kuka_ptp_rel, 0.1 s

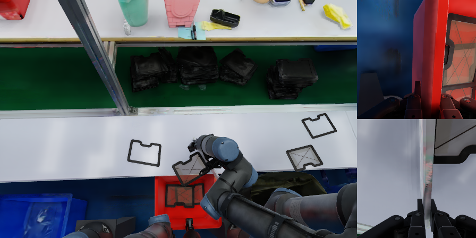R joints -43 -94 -148 -7 82 197, 401 -120 53, 35 18 -92, -46 89 0, 8. L joints -170 -122 -141 -4 115 -173, 50 -81 -84, 42 3 -91, 90 6 42, 15. Camera 146 5 941, 38 -5 -92, -2 -100 4

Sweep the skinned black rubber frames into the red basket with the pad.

R: PTP_REL {A1 0.69, A2 -0.03, A3 0.03, A4 -0.02, A5 0.03, A6 -0.10}
R: GRIP(0.0)
L: GRIP(0.0)
